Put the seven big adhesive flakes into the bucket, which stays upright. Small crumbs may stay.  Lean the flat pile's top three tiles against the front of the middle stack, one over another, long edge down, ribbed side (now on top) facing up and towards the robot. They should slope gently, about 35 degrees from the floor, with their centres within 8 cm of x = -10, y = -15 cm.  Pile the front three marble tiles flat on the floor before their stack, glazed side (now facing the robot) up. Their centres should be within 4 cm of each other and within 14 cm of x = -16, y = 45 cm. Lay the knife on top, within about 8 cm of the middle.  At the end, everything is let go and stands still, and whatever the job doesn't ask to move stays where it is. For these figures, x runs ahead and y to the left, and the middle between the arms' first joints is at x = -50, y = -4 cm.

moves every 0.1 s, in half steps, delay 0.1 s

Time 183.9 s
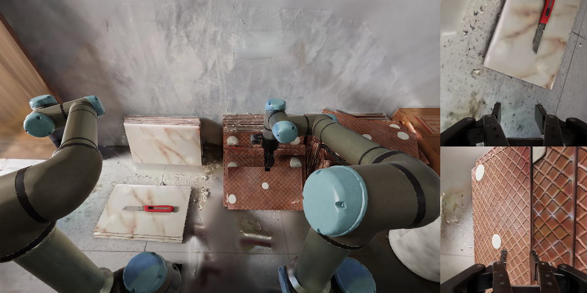C548 R551698390499598479505521598033 L347681376508596472526470408050

R502488504
hold
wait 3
R501482502500506500500
R502466504500510500500
R509424509502528499500
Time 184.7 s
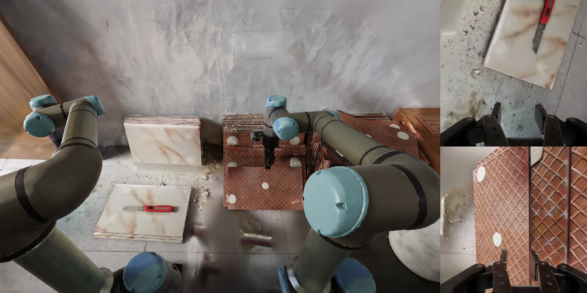C548 R551693391498598479508521597033 L347681376508596472526470408050

R517396512502540499500
R540380518505566496540
R558390523505584493540
R578408527505600488540
R583422529507604488538
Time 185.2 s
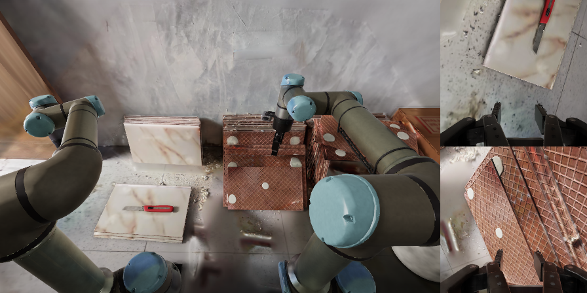C548 R561670395493599485557517581057 L347681376508596472526470408050

R586432527507606488526
R586432527509606487514
R590432530509606487500
R590434530506606486500
R598444532505608487500
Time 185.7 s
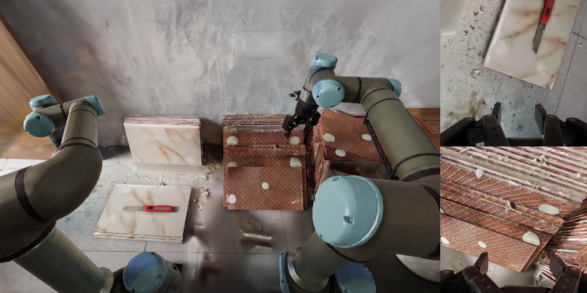C548 R581655402496600496599505511084 L347681376508596472526470408050

R605454533504608489500
R621476539501608493500
R629488542497606495500
R638502546495608498500
R641506547495606498500
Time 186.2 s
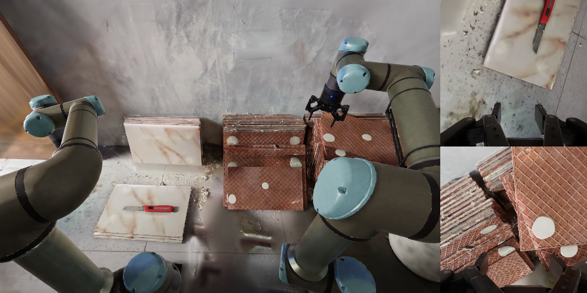C548 R609648410500600498574498433084 L347681376508596472526470408050

R644510548496606500500
R644510548495606498500
R644510548496606500500
R642510549496606500500
R630522543496596500500
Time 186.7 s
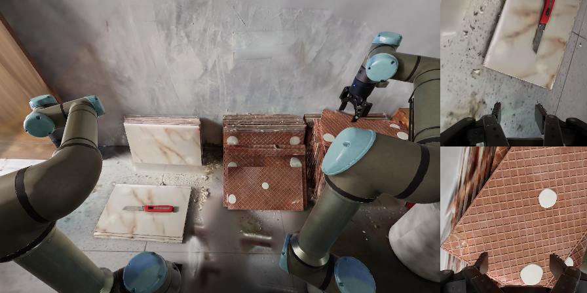C548 R641650421498600495499495400084 L347681376508596472526470408050

R618534541496586500500
R580538528498558501500
R554532520498538501500
R522518509500514500500
R511510504500506500500
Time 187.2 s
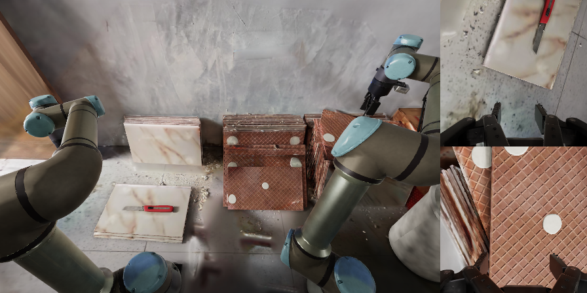C548 R659656427496600495455493411084 L347681376508596472526470408050

hold
hold
hold
hold
R506524508
R514546515
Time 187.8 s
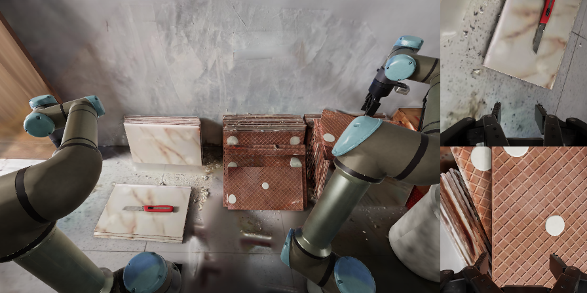C548 R659657427496600495456494411084 L347681376508596472526470408050

R514564515
R506562508
R499546498
R496532495
R493516490
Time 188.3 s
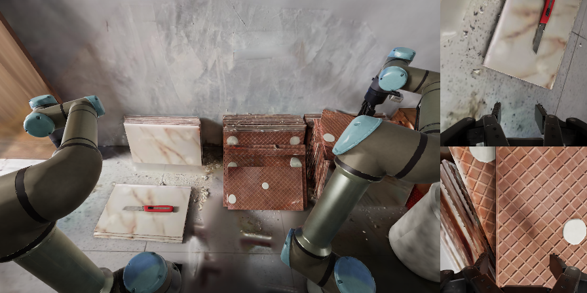C548 R661668429496600495456494411084 L347681376508596472526470408050

R494506487
R488500484500498500500
R483500484500494500500
R477500480500490500500
R472500478498488501500
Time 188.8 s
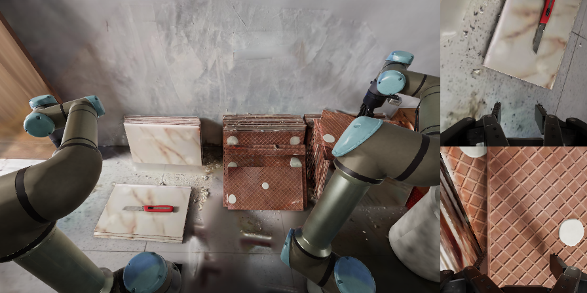C548 R658669426496600495458494409084 L347681376508596472526470408050

R471500476497486499500
R472502478497486499500
R473502476499486498500
R473502476500488500500
R473502476500488500500
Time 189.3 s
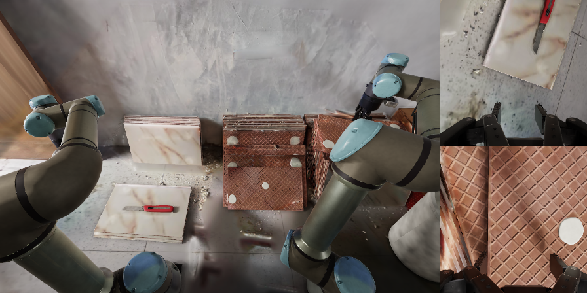C548 R652669420497600494467494406084 L347681376508596472526470408050

R475502476500486500500
R474502475500486500500
R475502472499486498500
R484490486499492498500
R493480495
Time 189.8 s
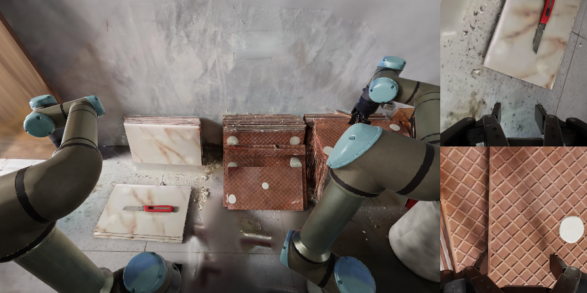C548 R647669415499600494477494403084 L347681376508596472526470408050

R498470492504500500500
R498472479508500498500
R496464442526500494476
R495460411542500491476
R493468381562500485476
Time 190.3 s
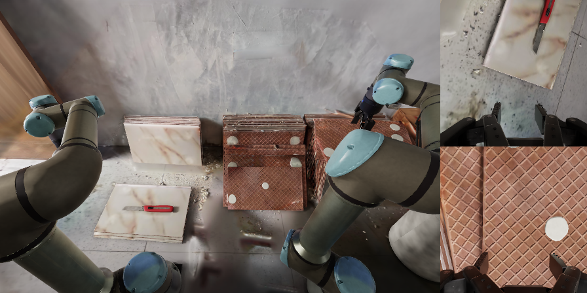C548 R647662407502600508477508403069 L347681376508596472526470408050

R492482375570500484491
R491496368574500482500
R492498370572500483500
R495514385564500485500
R496528400556500486500
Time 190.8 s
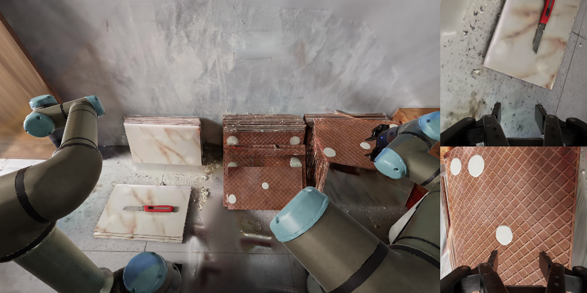C548 R645660378514579559482561423059 L347681376508596472526470408050

R496536433538500491500
R498530454523500493500
R498518483508500498500
R500508491
hold
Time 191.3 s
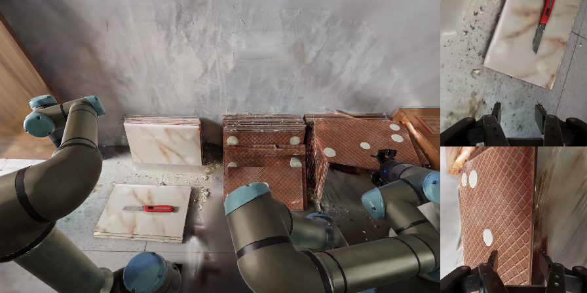C548 R645665368517566573485575436059 L347681376508596472526470408050

hold
hold
hold
R502510513500506500500
R502520523501510502500
R505534538501508502500
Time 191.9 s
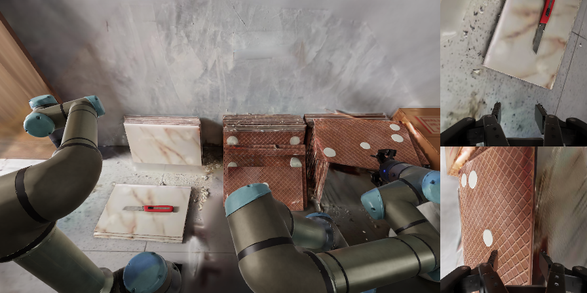C548 R645667370519566572483575436059 L347681376508596472526470408050

R509538540
R509530536
R506516526
R505498515
R503486512
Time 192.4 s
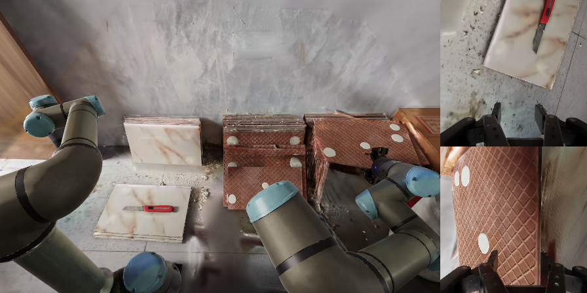C548 R646672377520566572482575436059 L347681376508596472526470408050

R503468505
R502456504
R503426505
R504406509
R503396510502500499478
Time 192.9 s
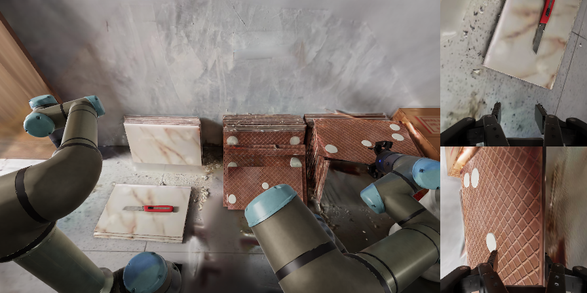C548 R647660378520566572481575436060 L347681376508596472526470408050

R503404505502500499478
R505406520500500500479
R510402535499500498493
R511418541
R510438535
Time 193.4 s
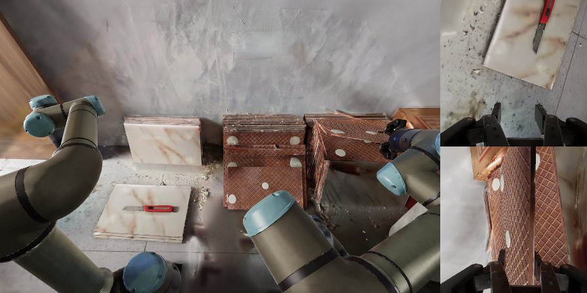C548 R649639383520566572482575436038 L347681376508596472526470408050

R508460525
R505470520
R502486508500500500462
R501492502500500500462
R501496497500500500462
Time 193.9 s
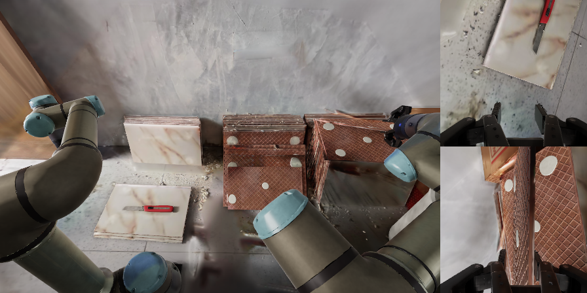C548 R649633387520567572481575436022 L347681376508596472526470408050

R501496497502500499477
R500496500502500499491
R500496500502500499491
R501496502500500500491
hold
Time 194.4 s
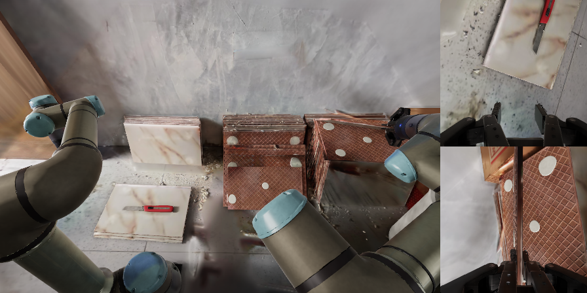C548 R650633386520566572481575436009 L347681376508596472526470408050

hold
hold
hold
R503486510494500501491
R502472519487500502491
R505446538472494507491
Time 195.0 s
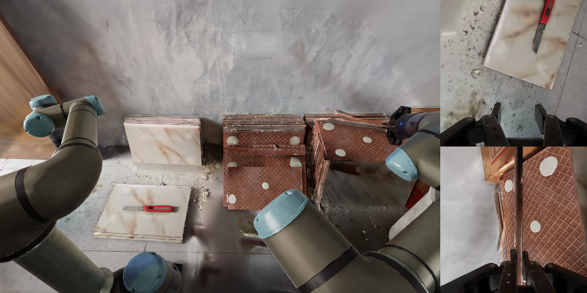C548 R650631388520569570481573434009 L347681376508596472526470408050

R506428548462488509491
R493428541462464505491
R478442524471444501490
R466456508479426499490
R465456506481424498491
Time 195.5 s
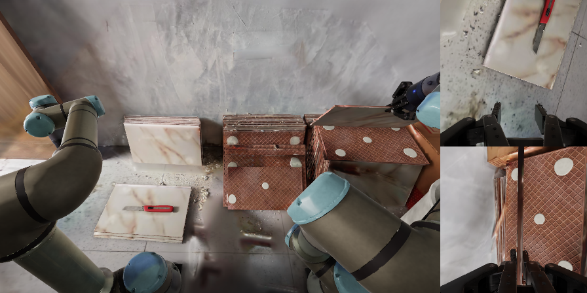C548 R647617395499585553503553415009 L347681376508596472526470408050

R457466499482422495490
R449470496484422494491
R439478490488422493490
R438482486489422492490
R433486481491422491490
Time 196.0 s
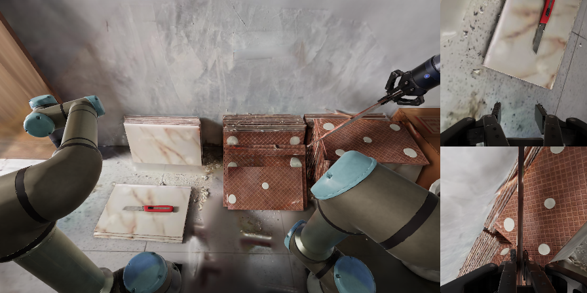C548 R636610393476591534556542428009 L347681376508596472526470408050

R433486481491420491490
R428494480492420493490
R427500478492420493490
R417516471495422494490
R411524468496422495490
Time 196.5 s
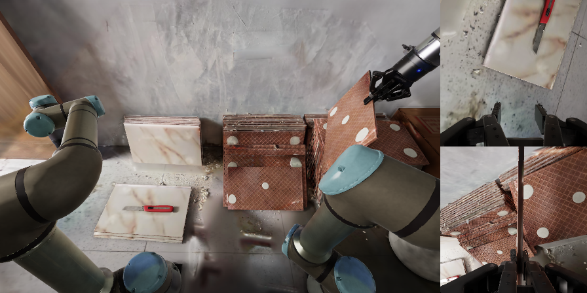C548 R620609389468594510590534474009 L347681376508596472526470408050

R398544461497420499490
R394552456497420499490
R388568452500420500490
R386570453500420500490
R385578451500420500490
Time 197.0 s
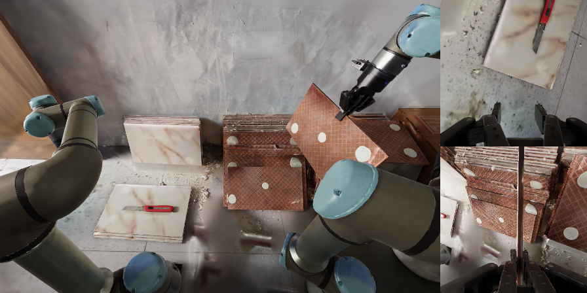C548 R595622380469595489589533532009 L347681376508596472526470408050

R386582453498420501490
R389594454498422501490
R392602457498422501490
R398610461498426501490
R402614463498428501490
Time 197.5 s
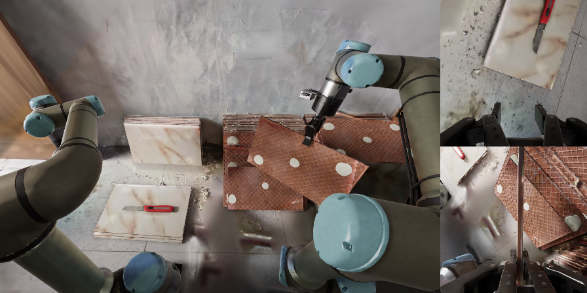C548 R570643370481594473554533578009 L347681376508596472526470408050

R406618468498432501490
R410622470497434499490
R429618486496446500490
R445614498492456502490
R470586508492472502490
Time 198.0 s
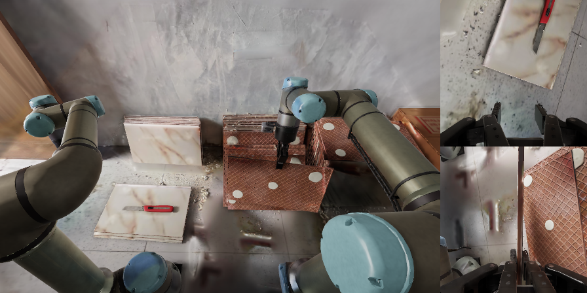C548 R552669366495594465513535593009 L347681376508596472526470408050

R480562505494482501490
R495530503497492499490
R496516497
R503502496
R500502496
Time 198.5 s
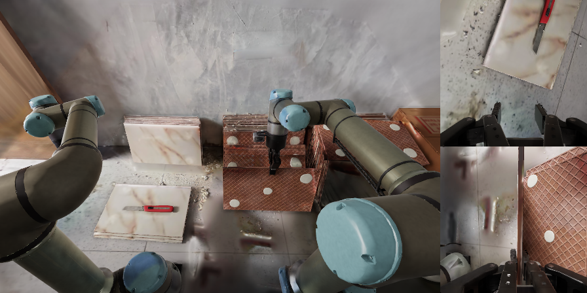C548 R550677367498593463505537593009 L347681376508596472526470408050

R501502497
R501502497
R501502497
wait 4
R500512500
R500526500499502503491
R501528502
R501522502
R501512502500500500525
R500508500500500500524
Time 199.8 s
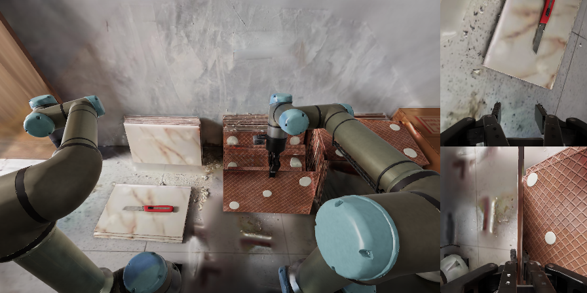C548 R550682367497593462505538592009 L347681376508596472526470408050

R500508518504500498525
R502514532505498497515
R502526555507498496500
R503532565508500498500
R503542574513500500500
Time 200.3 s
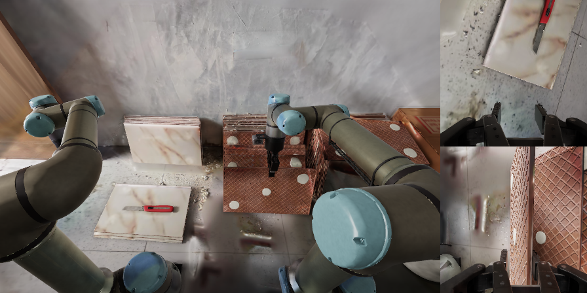C548 R550686375499594466505534594033 L347681376508596472526470408050

R504546572515500499500
R504544563515500499500
R504540554513502498500
R503530543512500501500
R503526538511500499500
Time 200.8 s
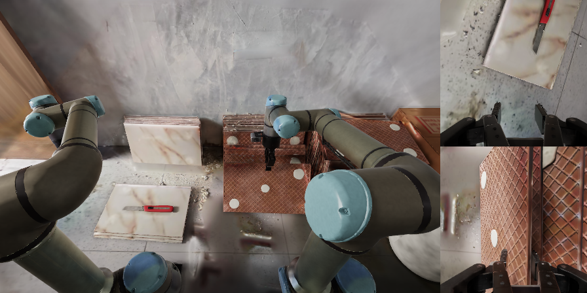C548 R551695389499597477505523597033 L347681376508596472526470408050

R503508525
R502496519
R501476511
R501470511
R501478506
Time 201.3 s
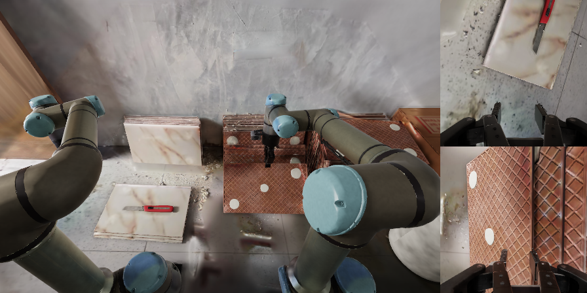C548 R551693393499598479505521598033 L347681376508596472526470408050

R500488504
hold
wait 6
R502482504
R502462504
R512416501
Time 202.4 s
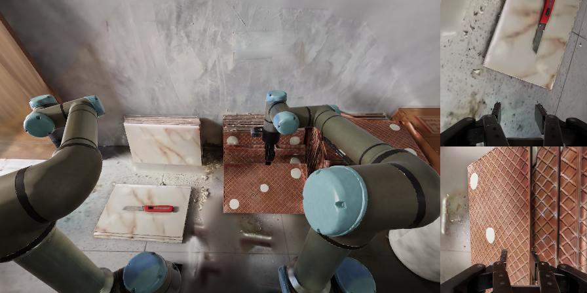C548 R551689394499598479505521598033 L347681376508596472526470408050

R518382496
R540370472
R555384449
R553424445
R538452459
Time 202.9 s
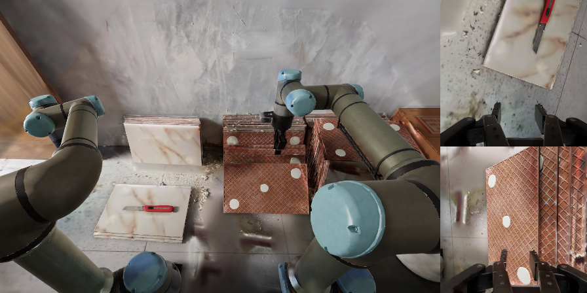C548 R560664387499598479505521598033 L347681376508596472526470408050

R517484480
R508494489
hold
hold
hold
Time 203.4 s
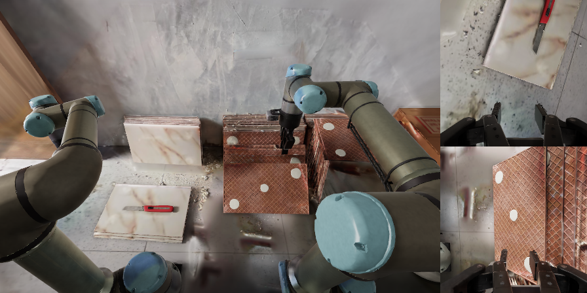C548 R562662384499598480505520598033 L347681376508596472526470408050

hold
hold
hold
hold
hold
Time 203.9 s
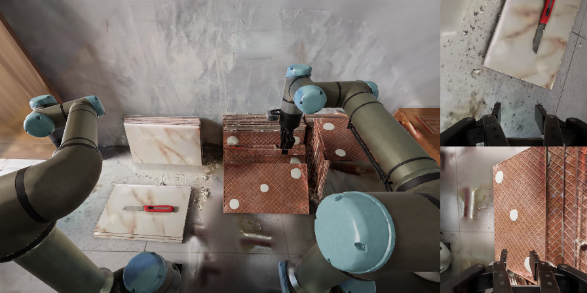C548 R562662384499598479505521598033 L347681376508596472526470408050

hold
hold
hold
hold
hold
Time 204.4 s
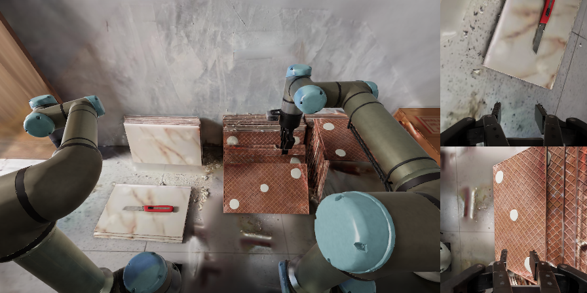C548 R562662384499598479505521598033 L347681376508596472526470408050

done
